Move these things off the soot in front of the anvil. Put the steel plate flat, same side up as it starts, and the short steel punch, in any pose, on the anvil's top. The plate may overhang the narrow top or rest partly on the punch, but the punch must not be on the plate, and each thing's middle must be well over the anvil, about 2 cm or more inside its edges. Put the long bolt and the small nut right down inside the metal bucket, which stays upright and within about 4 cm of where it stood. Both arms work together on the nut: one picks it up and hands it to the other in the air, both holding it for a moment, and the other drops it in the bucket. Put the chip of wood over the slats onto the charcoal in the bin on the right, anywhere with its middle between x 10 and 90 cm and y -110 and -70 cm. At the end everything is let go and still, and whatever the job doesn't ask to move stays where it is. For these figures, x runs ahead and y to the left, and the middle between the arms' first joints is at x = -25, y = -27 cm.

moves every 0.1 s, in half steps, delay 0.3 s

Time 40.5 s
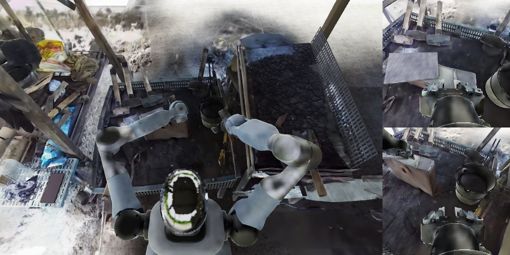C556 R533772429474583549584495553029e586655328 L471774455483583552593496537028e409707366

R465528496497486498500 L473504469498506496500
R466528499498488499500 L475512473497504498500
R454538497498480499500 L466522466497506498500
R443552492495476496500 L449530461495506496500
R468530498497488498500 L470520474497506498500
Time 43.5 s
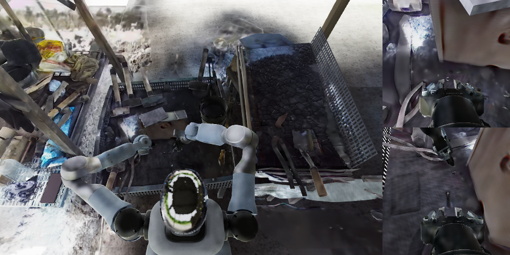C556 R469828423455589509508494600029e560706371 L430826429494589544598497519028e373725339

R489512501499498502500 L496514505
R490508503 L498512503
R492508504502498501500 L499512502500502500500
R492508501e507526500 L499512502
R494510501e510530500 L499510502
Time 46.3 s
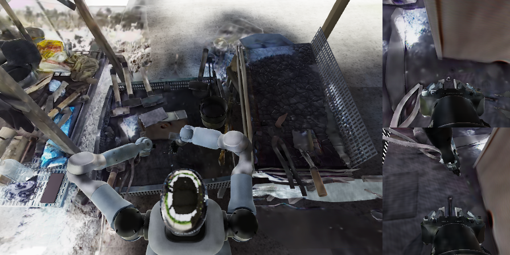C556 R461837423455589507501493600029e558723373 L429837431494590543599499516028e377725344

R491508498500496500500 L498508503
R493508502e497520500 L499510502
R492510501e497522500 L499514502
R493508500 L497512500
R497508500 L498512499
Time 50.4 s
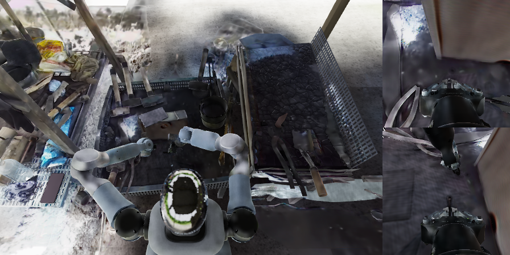C556 R459843425454589507500493600008e557728372 L430841433495590543599499515012e379724346

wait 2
R503484500 L500488497
R505470496 L502476491500500497490
R528440509 L513458487502500484490
R549422518500502497493 L523444487502502474490
R561430529 L523454493501504473490
R550446523 L523470500501504476490
R551458522e540480490 L518480499501502478490
R537472518501502498493e528488494 L512486501501500486490
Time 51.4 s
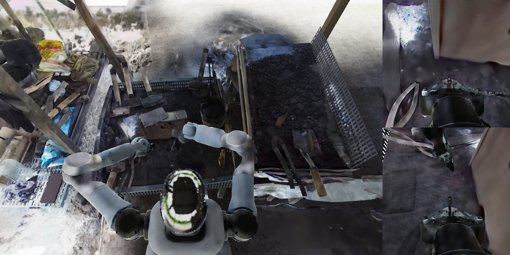C556 R467832427456590507501493600008e563722372 L432833430507590544598486513012e374721341

R534470518 L513486500499500484490
R541464519 L520484500500502480490
R558458532503502500493 L516482502501502478490
R540472523 L510490500500500487490
R537470518501502498493 L510486500500500487490
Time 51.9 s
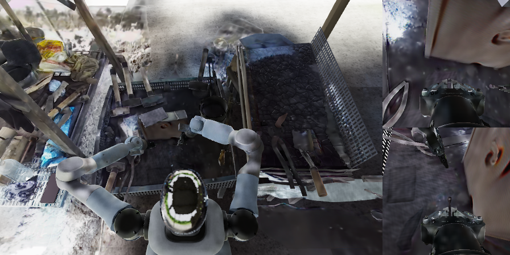C556 R478823431457590507501493600008e571716370 L438828430524587544594469511012e370721335

R542462517501502498493 L520478500500502480490
R555452530 L518474499500500477490
R535468520 L510484500498500486490
R543452523503504500493 L520468497500502480490
R561428529504506501493 L535446494500502470490
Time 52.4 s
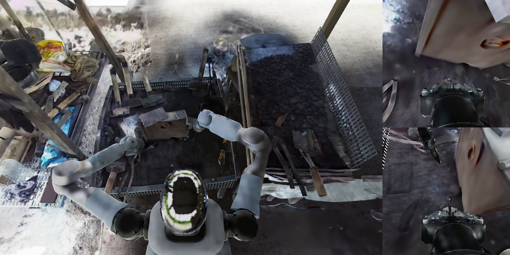C556 R490814436458590509503492600008e577710367 L443823429539581543588453509012e367722331

R573406543507510500493 L537434491498502466490
R565408540507508500493 L544430486500504464490
R561414549510510497493 L540432488500504464490
R565420563511516496493 L538438484498504466490
R558442562509516495493 L529454489499504472490
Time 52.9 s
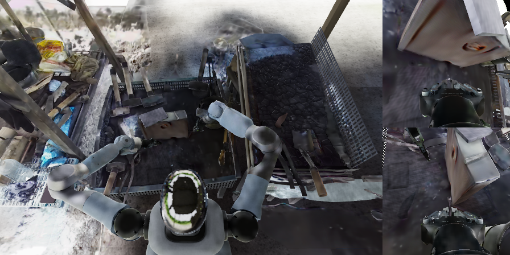C556 R505798443458590514508489599008e585703363 L451811427559569541574433507012e365722326

R549462561509514495493 L520468493498504476490e500494500
R545474557508514493493 L519472495499502479490e502494504
R526482538506510495493 L510484497499500489490
R527488544506510495493 L512484494497502488490
R534494554506512492493 L518476493499504482490
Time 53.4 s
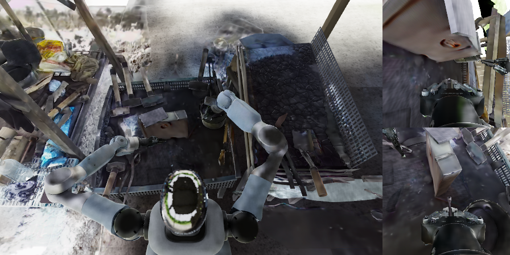C556 R519784457464590525519480596008e587697360 L461797424578550538552415505012e363722323

R541496564509516492493 L519476495499504479490
R527496544506512495493 L512486497498502486490
R527504544505510494493e470498512 L516482495498502486490
R532510557507514490493e460504520 L525466491500502480490
R539510568509516489493 L530462488499504479490
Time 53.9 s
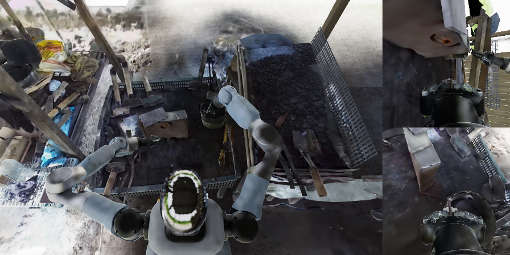C556 R527782470472590534528474592008e583697362 L465791422586538534539408504012e363723323

R527506544505512494493 L520478490498502486490e504492511
R524516541506512495493 L508494499e504490511
R527528551509514492493
R527540554507516490492
R518522536505510494493
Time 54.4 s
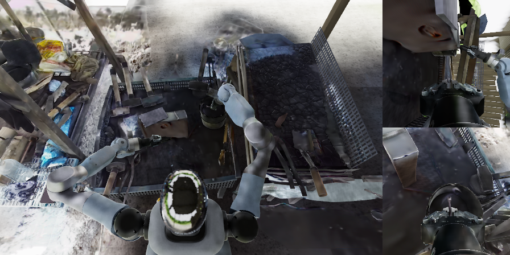C556 R534785482482589542536467587008e575700366 L470785419591526533526403505012e364723324

R513532525504508495493
R513550525505510494493
R504560518504508495493
R499560512
R500562513
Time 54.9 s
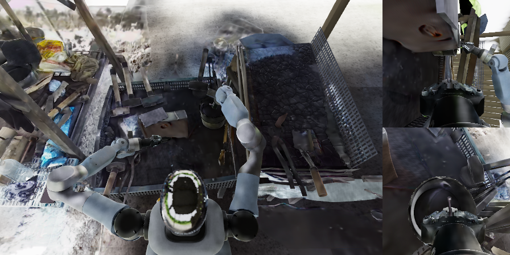C556 R540794491492588548542460581008e568708370 L470785419591526533526404505012e364722325

R495544506 Le502490507
R495538506 Le502488507
R499536512
R497544508
R498522506
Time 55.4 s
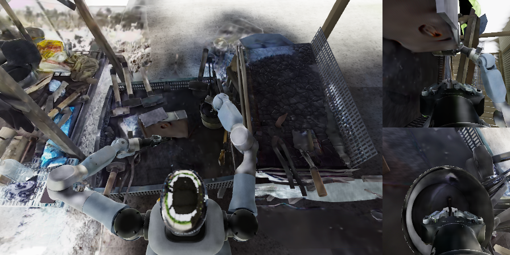C556 R540810493495587548543458580008e564719372 L470785419591526533526403505012e364722325

R500514507
R498516506
R495522504
R496516505
R498512506
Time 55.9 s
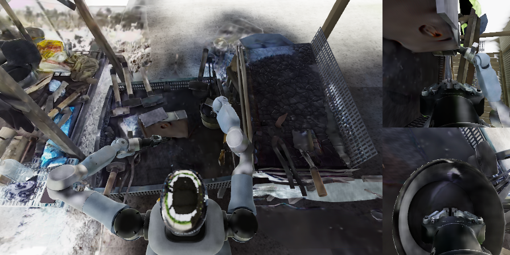C556 R540818495494587549544458579008e560726372 L470785419591526533526404505012e364721325

R499508504
R498508503 Le504488505
R498506503 Le504488508
R496508502
R496506502
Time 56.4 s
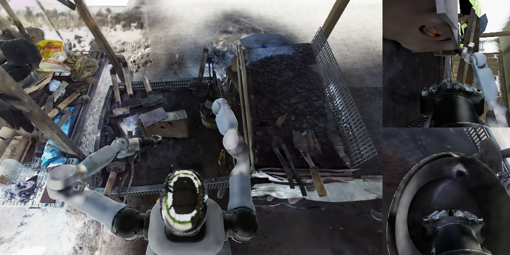C556 R540822495494587549544458580008e556731372 L470785419591526533526403505012e365721325

R496502502
R498496503
R498494503
R496496502
R494496501
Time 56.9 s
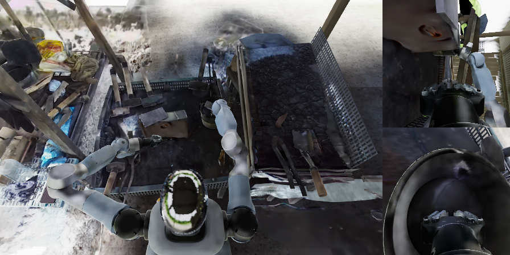C556 R540824495495587549544458580008e555733372 L470785419591526533526404505012e365720326

R494496501
R498498503
R499498502
hold
hold
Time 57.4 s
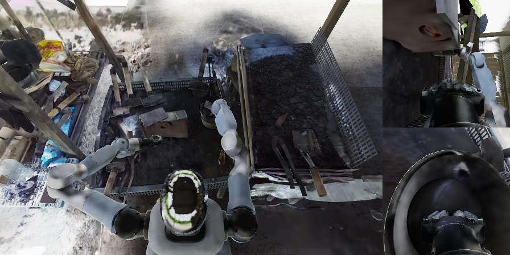C556 R540824496494587549544458580008e555733372 L470785419591526533526404505012e365719326

R504500501
R504500501
hold
hold
hold
hold
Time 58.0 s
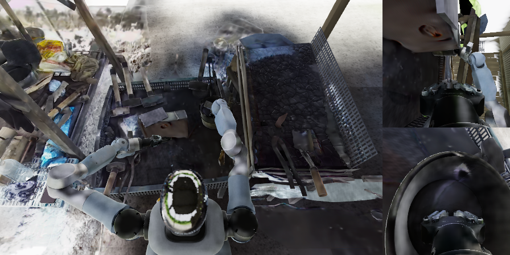C556 R539824496494587549543458580008e554733372 L470785419591526533526404505012e365719326

R500500500500500500521
R500500500500500500521
R500500500500500500517
R500500500500500500505
hold
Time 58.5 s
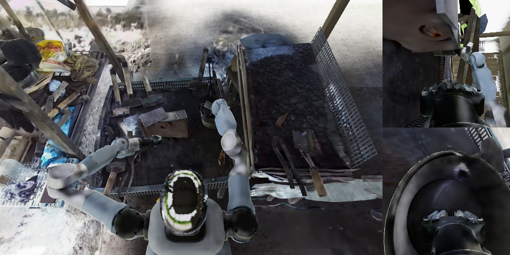C556 R540824496494587549544458580017e555733372 L470785419591526533526404505012e365719326

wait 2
R501484498
R500468497
R496430495
R491406488
R490386487
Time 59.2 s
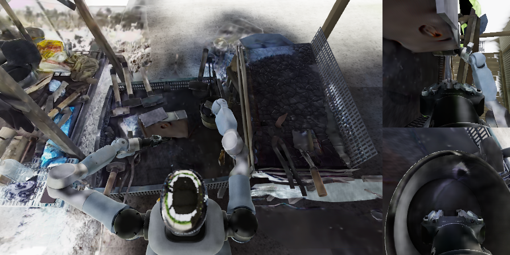C556 R541822495495587549544458579027e557730372 L470785419591526533526404505012e365719326

R488384486
R473398459497492508500
R464412435493488515500
R449430418491482525500
R431438412490478530500
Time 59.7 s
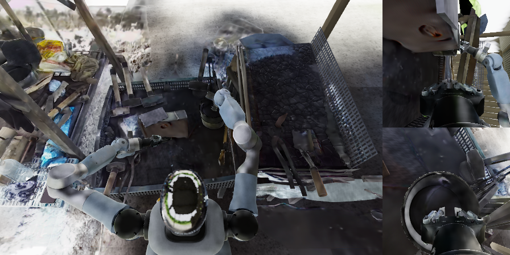C556 R541797492494587549544458579027e568711370 L470785419591526533526404505012e365719326

R437456424491480525500
R443468436493482522500
R448474440494482521500
R470484464496490512500
R465486463497490513500
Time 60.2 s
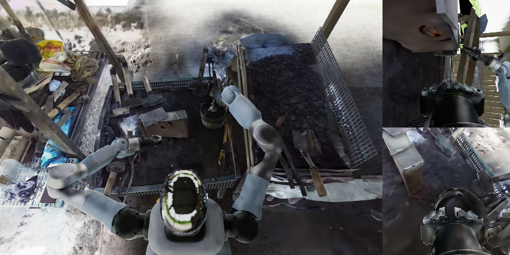C556 R530781474469586540540474588027e585698361 L470785419591526533526403505012e365719326

R452486448495486519500
R449486441493484522500e525496484
R444492442494484521500e520500487
R448500443495486519500
R446504439494486521500
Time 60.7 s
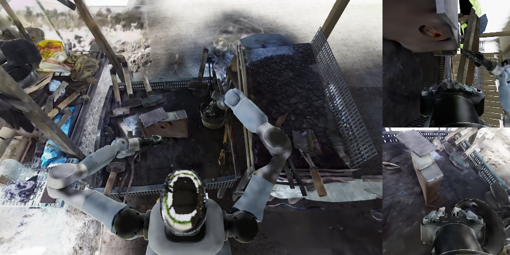C556 R520776463452581532534483593027e592698357 L470785419591526533526403505012e365719326

R465504460497490513500
R464508462497490513500
R451510452497490518500
R445518443495488519500
R462512458496490515500
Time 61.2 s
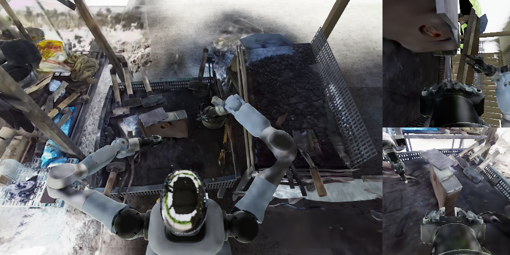C556 R509776451436573524526491596027e597700355 L470785419591526533526403505012e365719326

R463510459496490515500
R455510450498490519500
R448520437497488520500
R464516455497490513500
R466506456496492515500
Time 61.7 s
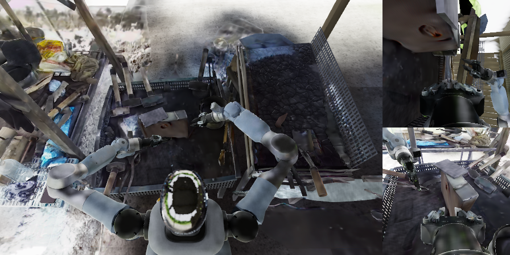C556 R499778441424563517519497598027e601706354 L470785419591526533526403505012e365719326

R459494446496490522500
R458502437494488521500
R471502455497492513500
R469500471498494509500e503526500
R465500480498496509500e496526505
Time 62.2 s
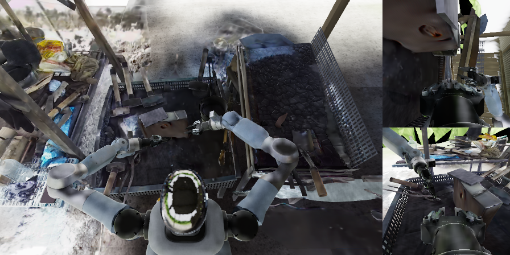C556 R488781427413549508511503599027e604713353 L470785419591526533526403505012e365719326

R465504480498496509500
R469504481498496506500
R474502485498496506500
R477500487
R482500491
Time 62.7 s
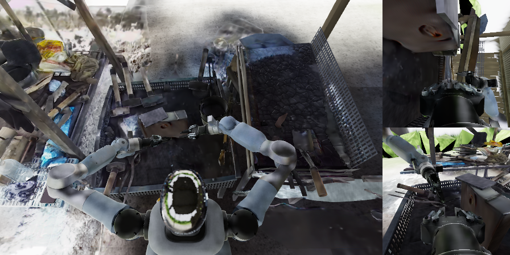C556 R482781423410543505508505600027e604718353 L470785419591526533526403505012e365719326

R483498492500498503500
R483498489
R484500488499498504500
R483500489
R486502492
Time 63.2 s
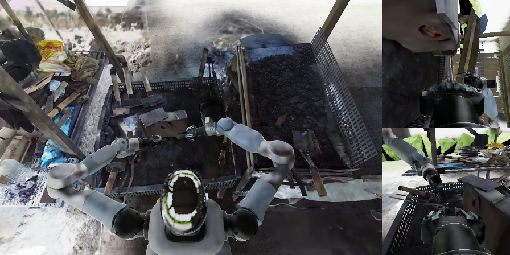C556 R478782421409541504507506600027e603719354 L470785419591526533526403505012e365719326

R490498493
R492496494
R494496495
R494496495
R494498495
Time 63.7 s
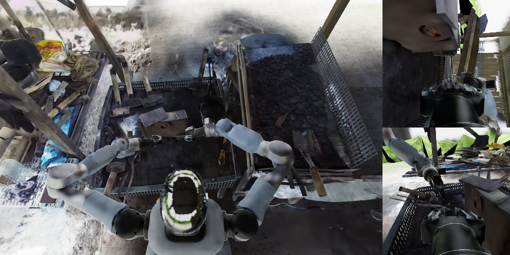C556 R477782420408539503506506600027e602720354 L470785419591526533526403505012e365719326

R495498496
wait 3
R497500500 L500500500500500500508
R496502499
R490506500
R483510499
R481510498
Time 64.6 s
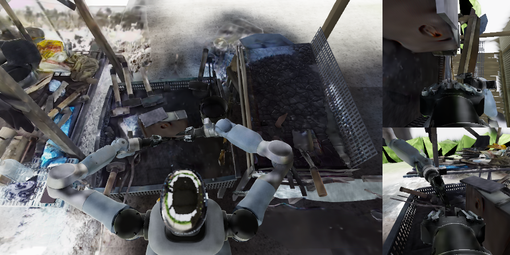C556 R476782420408539503506506600027e602720355 L470785419591526533526403505012e365719326

R484508501
R489506501
R494504501
R496504502
R493506502
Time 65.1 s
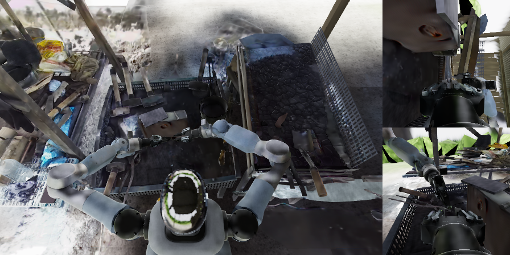C556 R472784419408539503505506600027e600721356 L470785419591526533526403505012e365719326

R492506501 Le504488505
R492506501 Le505488506
R493504502
R498502503
R502502504
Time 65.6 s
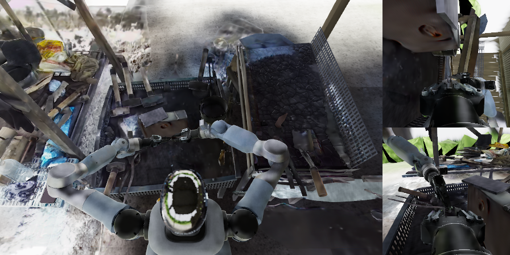C556 R470785419408539503505506600027e598722357 L470785419591526533526403505012e365718327

R502502504
hold
hold
hold
hold
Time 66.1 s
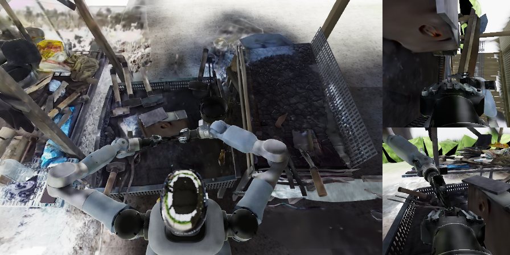C556 R469785419408539503505506600027e598722357 L470785419591526533526404505012e365718327

hold
R498502499500498500495
R496502499500498500495
hold
hold
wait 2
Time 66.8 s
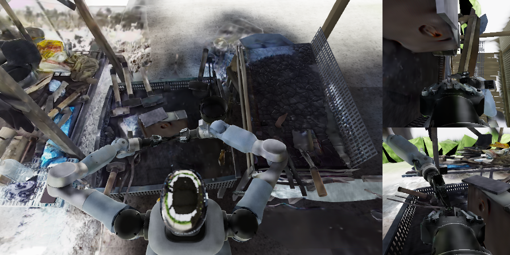C556 R468785419408539502505506600024e597722358 L470785419591526533526404505012e365718327

R500502500500500500477
R500500500500500500477
R500500500500500500487
R500500500500500500488
R500500500500500500488
R500500500500500500488
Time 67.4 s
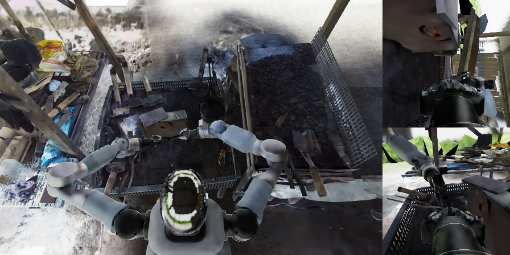C556 R468785419408539502505506600013e597722358 L470785419591526533526404505012e365718327

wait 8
L500500500500500500514
L500500500500500500514
L500500500500500500511
hold
hold
hold
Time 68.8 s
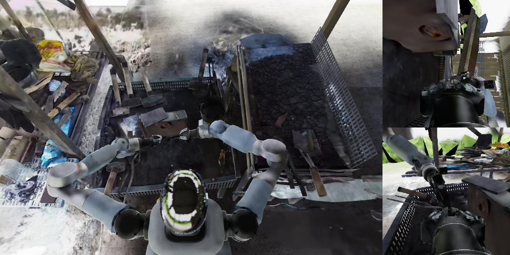C556 R468785419408539502505506600013e597722358 L470785419591526533526404505024e365718327

hold
R513496503 L492498497
R526492505500502497490 L483496492
R550490523502506491490 L471494482500504500500
R560490534503506487490 L462492474500506500500
R556492533501506488490 L460492480500504500500
R554496541503508487490 L457494480498504499500
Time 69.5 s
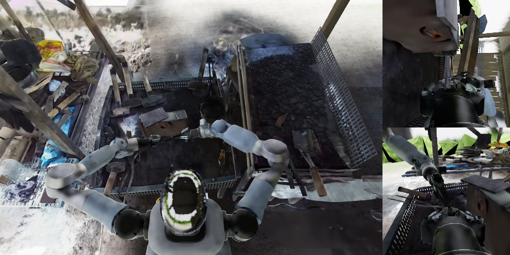C556 R472784420409540503506506600013e599721357 L468784418591526532526403504026e365717325

R557500547502508484490 L451496475e497466488
R560496554501510483490 L444498475497502500500e509432505
R559496558502512481490 L445508476499498504500
R556496558505512481490 L447514480502492504500
R551496555505510481490 L450516477502490501500
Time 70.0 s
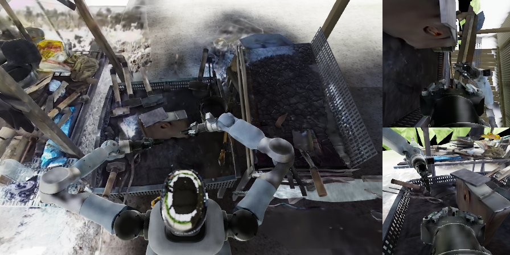C556 R485783429415551508512504599013e601715355 L458782411593524528524403504026e362715319

R551494555502510481490 L474510485
R552492557502512481490 L494502495e503482502
R553492559505514481490e492486504 L504500498e509474515
R552492557505514481490e489488504 L502502497
R546488558505514481490
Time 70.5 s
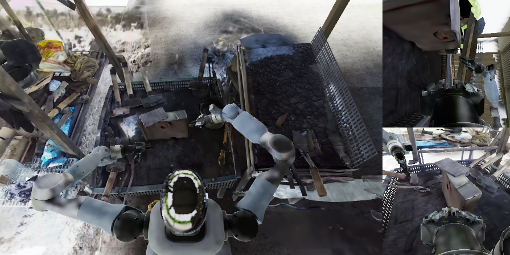C556 R500782445427566518523498597013e599708356 L447784407591525533525403504026e360711313

R546488561505514481490
R549494561505514481490 Le511476516
R554498561505514481490 Le513470520
R552498560505514481490
R552500560506516479490
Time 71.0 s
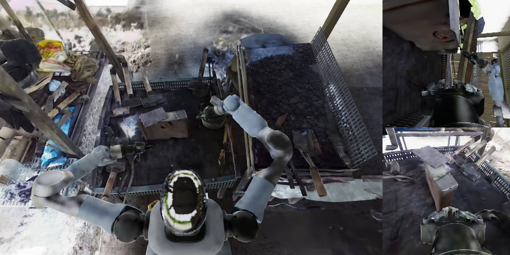C556 R511780458441576528532491594013e595704357 L448784407591525532525403504026e361708314

R549504561506516479490
R548506559505514481490 Le516470522
R551512562505516481490 Le518466526
R552520560505516481490 L498504499
R549524558505516481490
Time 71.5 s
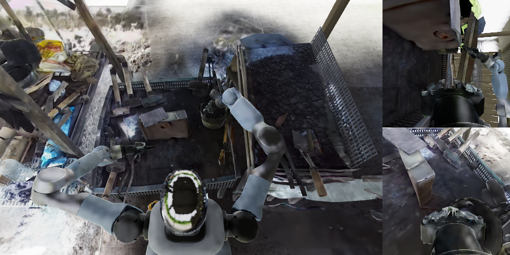C556 R523781474461584538541479589013e585702362 L448784407591525532525403504026e363705317

R544534554505516481490
R542544550505516481490e445522523 Le517470523
R539550545503514482490e442528523 Le522466527
R528558532504510485490
R519566522503508490490
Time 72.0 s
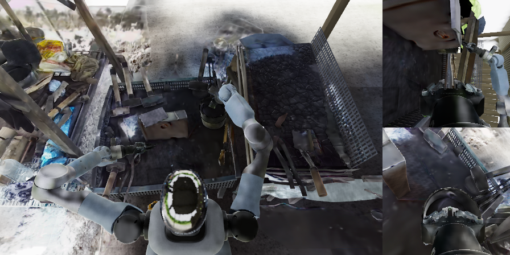C556 R533787487478587545548469582013e575705367 L448784407591525532525403505026e364702319

R511560509499506494490
R507558508 Le519474522
R508562509 Le522472524
R505568506
R504558505
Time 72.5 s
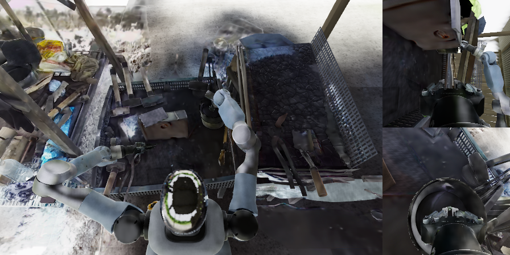C556 R537802493490587547550463578013e564715371 L448784407591525532525403505026e367699323

R505544506
R506524505 Le517480518
R506520502 Le520478520
R505520504
R503524502
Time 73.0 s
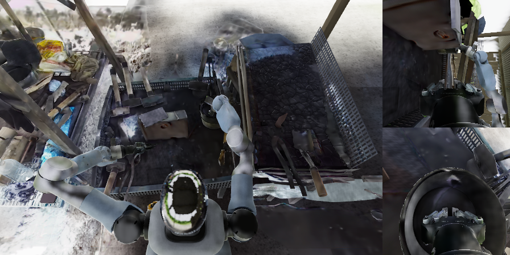C556 R536815494490587547550463578013e560724372 L448784407591526532525403505026e368696325

R502520501
R506514502
R506512502 Le516484515
R503512502 Le516482515
R502512501
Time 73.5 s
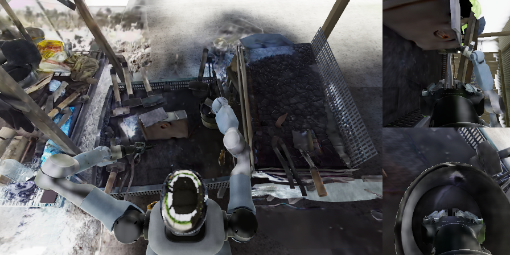C556 R537820495490587547551463578013e557729372 L448784407591526532526403505026e370694327

R502512501
R504508501
R503504500
hold
hold
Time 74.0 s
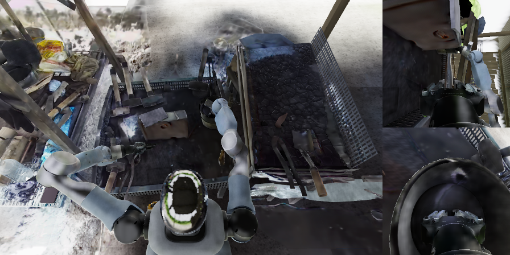C556 R537823495490587548551463578013e555732372 L448784407591526532526403505026e372693329

R506498502
R506498502
R503498502
hold
hold
